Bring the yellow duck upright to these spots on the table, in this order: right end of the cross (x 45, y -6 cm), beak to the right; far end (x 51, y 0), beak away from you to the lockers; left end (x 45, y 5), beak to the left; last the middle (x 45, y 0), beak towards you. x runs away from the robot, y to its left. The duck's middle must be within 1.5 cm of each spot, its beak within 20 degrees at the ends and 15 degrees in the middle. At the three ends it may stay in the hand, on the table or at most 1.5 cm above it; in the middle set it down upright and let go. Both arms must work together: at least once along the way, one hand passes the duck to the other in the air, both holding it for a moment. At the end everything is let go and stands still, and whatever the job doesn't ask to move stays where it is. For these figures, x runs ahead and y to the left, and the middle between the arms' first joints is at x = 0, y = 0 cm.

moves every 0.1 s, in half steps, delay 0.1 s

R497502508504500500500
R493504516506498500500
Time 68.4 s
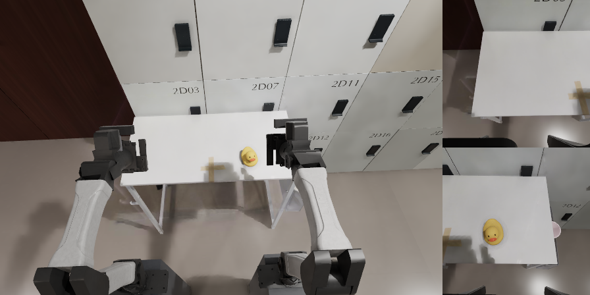C556 R550690366497573569600499505074 L426686362500571571600498502074

R484520531512498501500
R473540542514496501500
R458574555516492501500
R451598565516492503500
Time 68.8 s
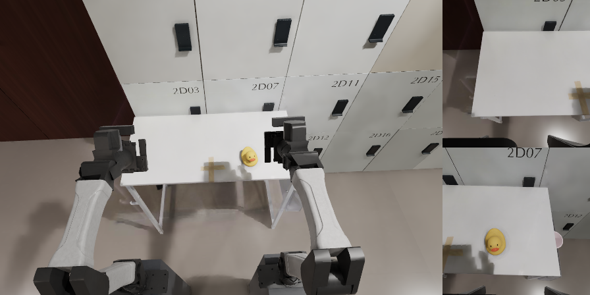C556 R548690371495567574600499507074 L426686362500571571600498502074

R451612577520492503500
R448620585522490504500
R450616585526490504500
R450608585530486506500
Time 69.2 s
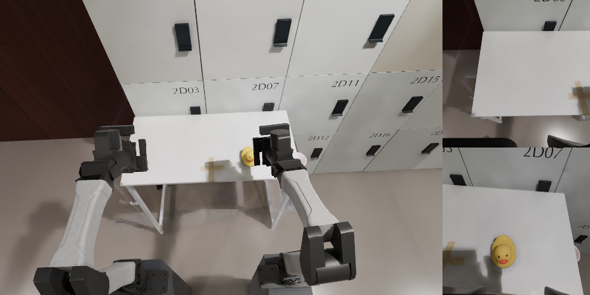C556 R540707380489561579599499514074 L426686362500571571600498502074

R457594573530486506500
R464584560528484504500
R471568538522484504500
R479556521514484501500
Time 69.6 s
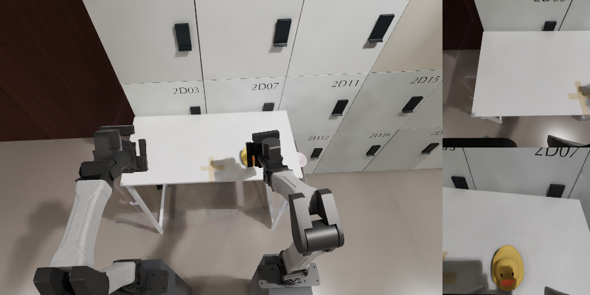C556 R535722391484552584598500518074 L426686362500571571600498502074

R485540507508488499500
R490532497502492498500
R495534492498494498500
R495542484492496497500
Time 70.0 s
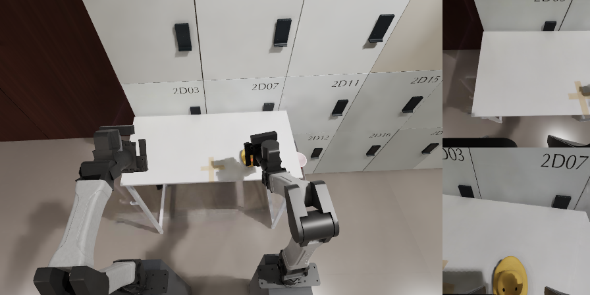C556 R533723395481544588598499522074 L426686362500571571600498502074

R497548480490496497500
R498552478488496497500
R497548480488496497500
R497530486490496497500
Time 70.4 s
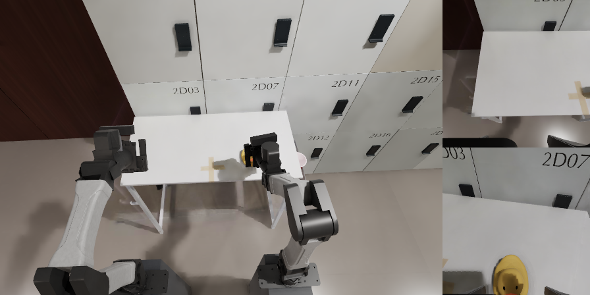C556 R533726394480545587597499523074 L426686362500571571600498502074

R498508496
hold
hold
hold
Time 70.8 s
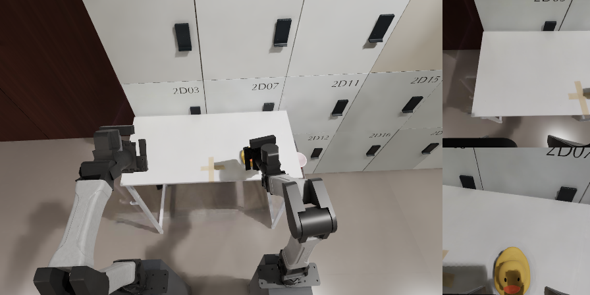C556 R533728393479547586597499524074 L426686362500571571600498502074

hold
R498504504
R495510508
R490528523494500500500
R485544539492500499500
R482546551492500499500
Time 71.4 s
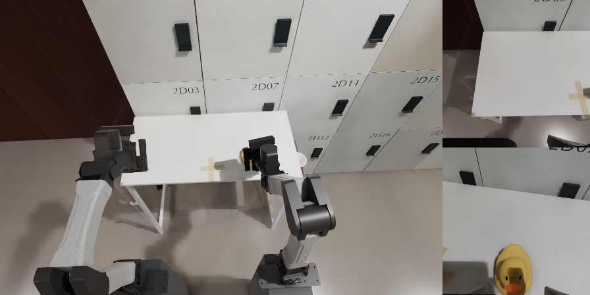C556 R532732393479550584597499525074 L426686362500571571600498502074

R484542553494500500500
R489526543
R492516535498500500500
R494506526
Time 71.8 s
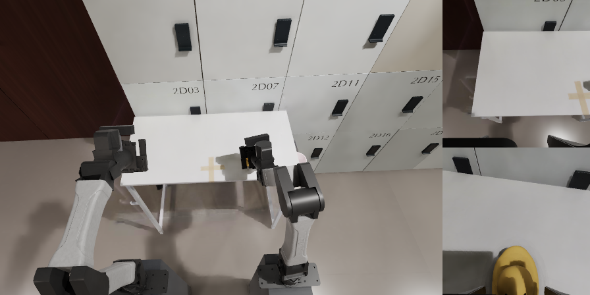C556 R530740399478554581597500526074 L426686362500571571600498502074

R494500522
R497500514
R497502510
R497502508
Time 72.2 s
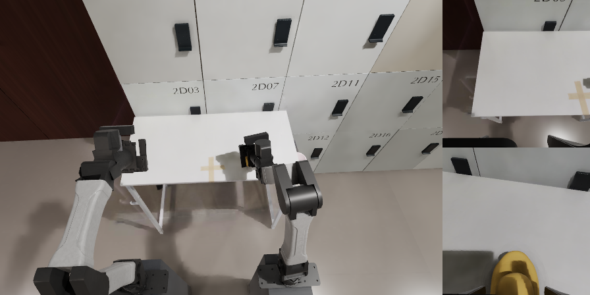C556 R530740401478554581597500526074 L426686362500571571600498502074

R497502508
R497500510
R497500508
hold
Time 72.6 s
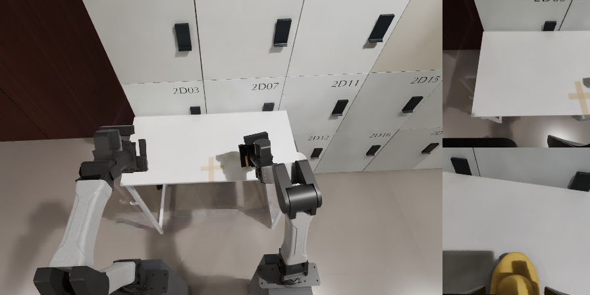C556 R529740402478554581597500526074 L426686362500571571600498502074

hold
R500504498
hold
hold
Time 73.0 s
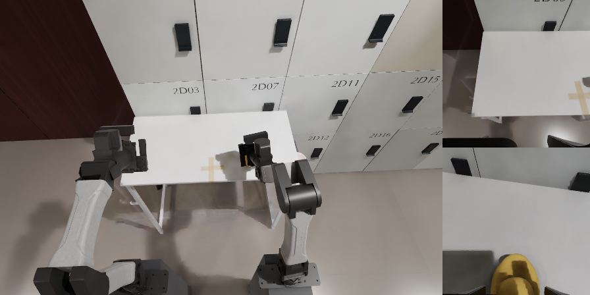C556 R529740402478554581596500526074 L426686362500571571600498502074

hold
hold
hold
R502500500500502500460
R502500500500502500460
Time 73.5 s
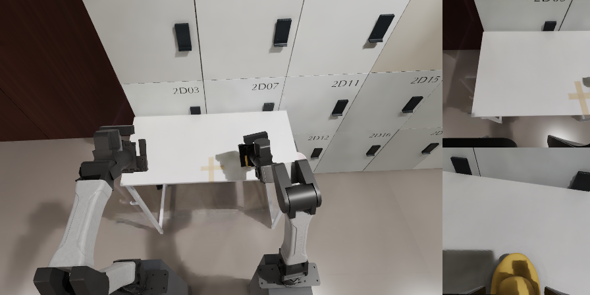C556 R529741402478554581596500526067 L426686362500571571600498502074

R500500500500500500460
R500500500500500500460
R500498500500500500461
R500500500500500500462
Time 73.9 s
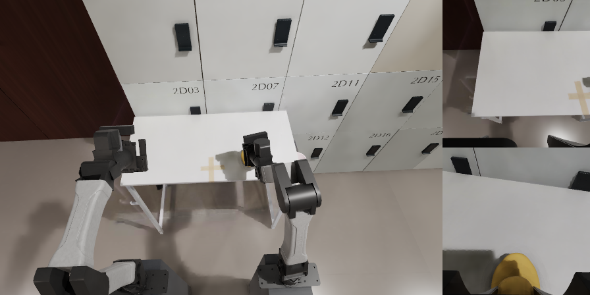C556 R529741402478554581596500526038 L426686362500571571600498502074

R500500500500500500462
R500490500
R500482500
R498460500500498500490
R496440498502496500490
R487436491502484500490 L506502506502504500500
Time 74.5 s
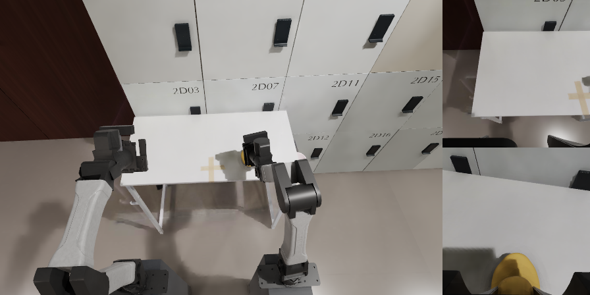C556 R529741402478556580596500526038 L426686362500571571600498502074

R479434486504472500490 L509504513504506500500
R465444480504450502490 L524520528506516500500
R458458471502434502490 L541536541506526500500
R449470456498418504490 L564568555504542500500
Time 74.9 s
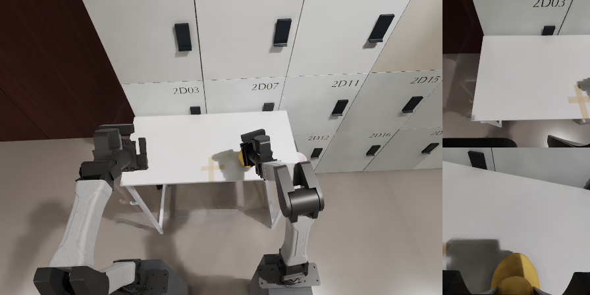C556 R525738399467559574592501540038 L427684364501568574600498501074

R450476446496408504490 L580602564498552500500
R448478440495400508490 L588626566494560500500
R445484432493396512490 L594628565494566500500
R445494420487396513490 L598618561498570500500
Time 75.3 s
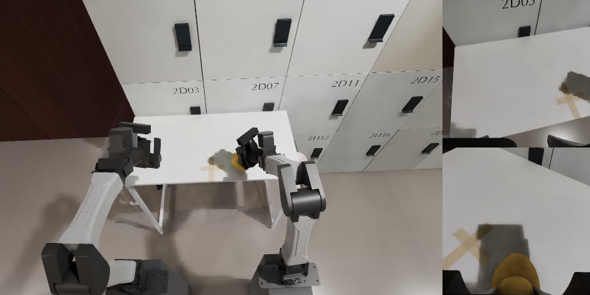C556 R518736394440561551567505574038 L437695373517567572598498479074

R448504406479396513490 L600610559502574500500
R451498420485402513490 L601608551502578500500
R452484441493408516490 L601606545502580500500
R453480479507422515490 L599596541502582498500
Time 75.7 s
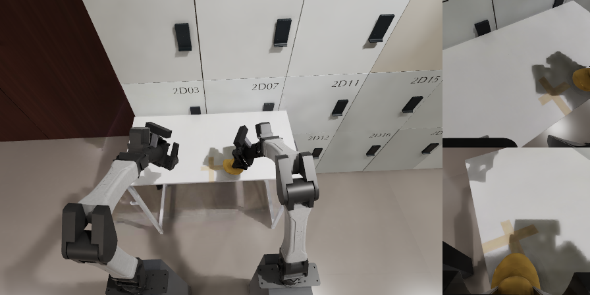C556 R510735389422561513525512596038 L450711382539568562586497449074

R452480505519434513490 L601578541506584496500
R458496523525452512490 L602566535508586495500
R467510536525466512490 L600566525506588494500
R482526523517480509490 L598570507500590494500
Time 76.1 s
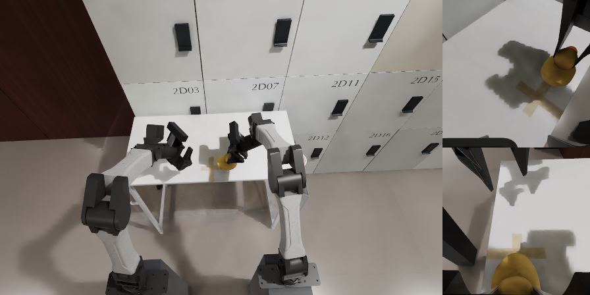C556 R503733394418557494494502600038 L463723390560567544561498421074

R493534512510490507490 L591574486494590496500
R496528498506494504490 L576570471490580497500
R496520500506496504490 L565562462488572497500
R499518492500498504490 L549550461488556497500
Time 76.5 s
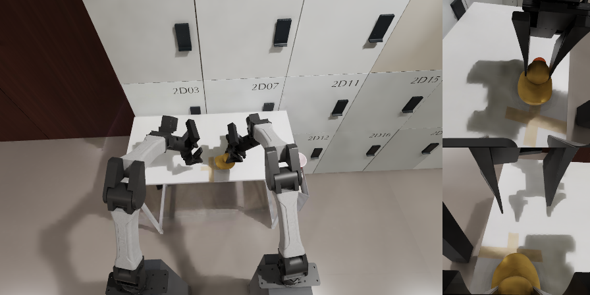C556 R502737396418557492489498599038 L476728397574564522526503403074

R499518484496498504490 L537544464488542497500
R499516484496498504490 L521542459486528499500
R499516486496498504490 L513542459484518501500
R499514488 L507542460482512501500
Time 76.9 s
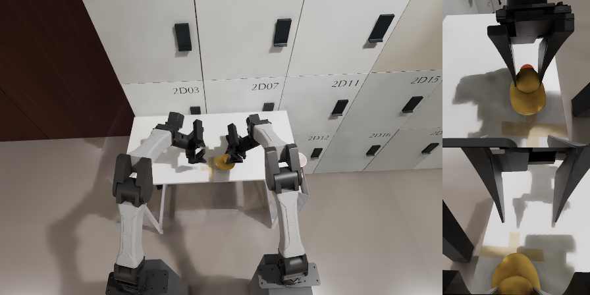C556 R502738396418557491489498599038 L480729397577563510508506401074

R499512488 L508540467482508501500
R499512488 L508540470484506499500
R499512488 L508540470484506499500
R499512490 L506538472486506499500
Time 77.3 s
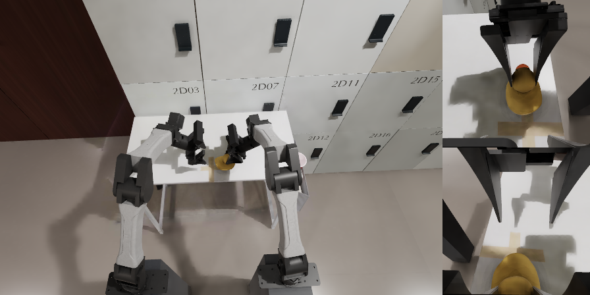C556 R502738396418556491488499599038 L480730395577563507506504400074

R501508492 L504528478488504501500
R500504498 L501514486494502500500
L500502494
R502498504
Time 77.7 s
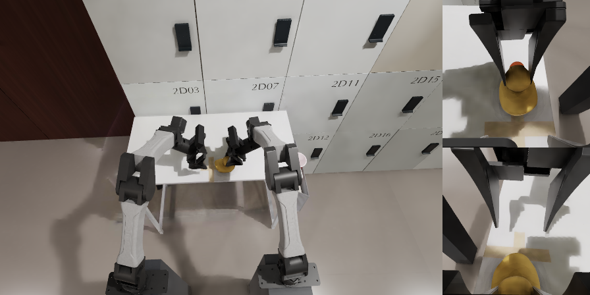C556 R501740394417555489488501599038 L481734392577563502504498400074

R502498504
R502498504
R502498504
hold
L500496504
